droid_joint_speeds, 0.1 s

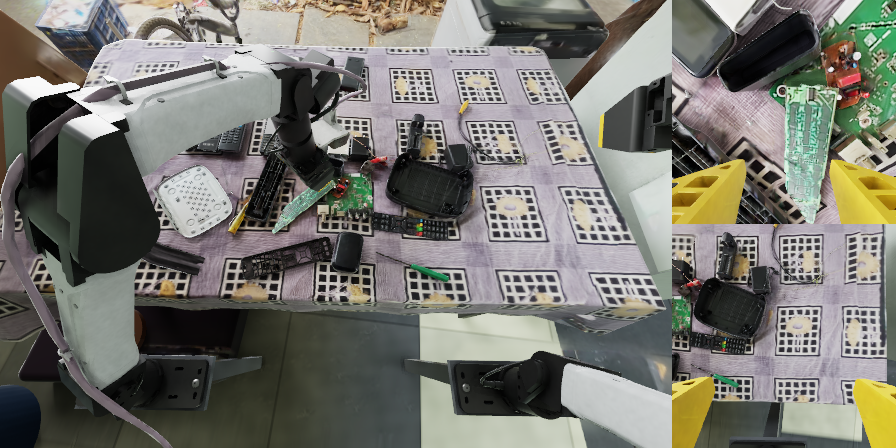R joints -14 77 97 -83 -6 -12, 275 -358 309, 46 0 -89, 0 -100 0, 94. L joints -33 129 109 -63 1 13, 390 56 62, 9 -7 -99, -72 -69 -2, 55. Camera 54 -5 542, 42 0 -91, 2 -100 0

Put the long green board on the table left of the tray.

[0.00, 0.00, 0.00, 0.00, 0.00, 0.00, 0.00, 0.00, -0.03, -0.06, 0.05, 0.01, 0.02, 0.43]
